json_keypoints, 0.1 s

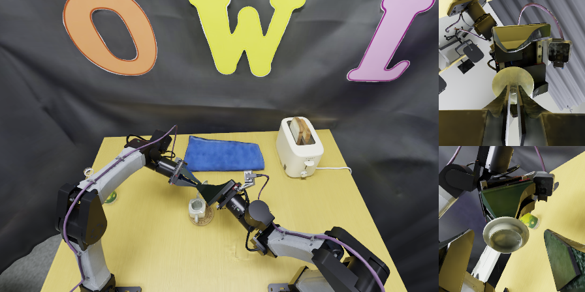R 273 -15 240, 74 65 19, 44 -25 -86, 87. L 287 13 237, -26 -87 -42, 67 -47 58, 8. Camera -105 -69 885, 65 1 -76, -1 -100 -2
{"right": {"points": [184.0, -92.3, 217.3, 249.3, -1.2, 285.8, 296.2, -28.2, 194.1]}, "left": {"points": [317.8, 117.6, 287.2, 296.3, 6.2, 245.4, 277.3, 19.7, 229.0]}}

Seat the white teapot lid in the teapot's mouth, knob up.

{"right": {"points": [177.1, -98.7, 215.9, 242.4, -7.3, 284.1, 289.3, -34.7, 191.9]}, "left": {"points": [319.7, 117.8, 284.6, 295.7, 8.3, 240.8, 282.0, 17.6, 229.5]}}
